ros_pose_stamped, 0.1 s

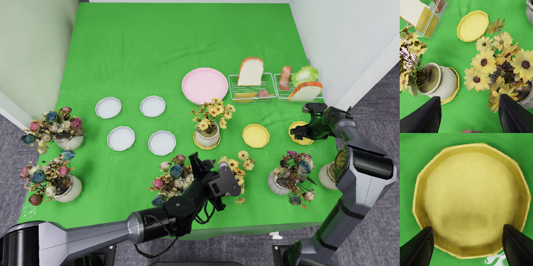R 427 -444 32, 23 0 -97, -3 -100 -1, 60. L 235 -74 212, 66 -43 -62, -75 -44 -49, 50. Camera 12 -13 855, 47 -2 -88, -3 -100 1
right_pose: {position: {x: 0.4266, y: -0.4435, z: 0.0318}, orientation: {x: -0.993, y: 0.016, z: -0.116, w: 0.003}}
right_gripper: {position: 0.0605}
left_pose: {position: {x: 0.2352, y: -0.0736, z: 0.2123}, orientation: {x: -0.728, y: 0.530, z: -0.434, w: 0.023}}
left_gripper: {position: 0.0501}

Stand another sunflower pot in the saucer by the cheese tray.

right_pose: {position: {x: 0.4357, y: -0.4446, z: 0.0551}, orientation: {x: -0.991, y: 0.016, z: -0.132, w: 0.000}}
right_gripper: {position: 0.0599}
left_pose: {position: {x: 0.2188, y: -0.0673, z: 0.1987}, orientation: {x: -0.720, y: 0.532, z: -0.442, w: 0.049}}
left_gripper: {position: 0.0504}
